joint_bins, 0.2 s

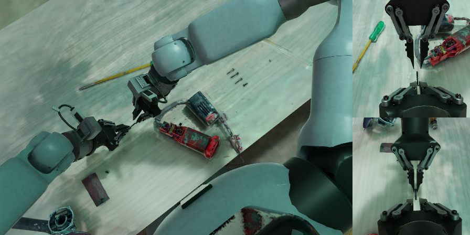R joints -140 -50 84 111 67 -26 -24, 372 -3 105, 0 50 -87, 100 0 0, 13. L joints 140 44 -75 -110 -61 14 19, 372 29 81, 0 -58 -82, -100 0 0, 6. Camera 143 17 1011, 18 -13 -98, -60 -80 0

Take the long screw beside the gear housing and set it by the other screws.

122 123 127 124 128 131 132 37 128 128 128 128 128 128 128 0
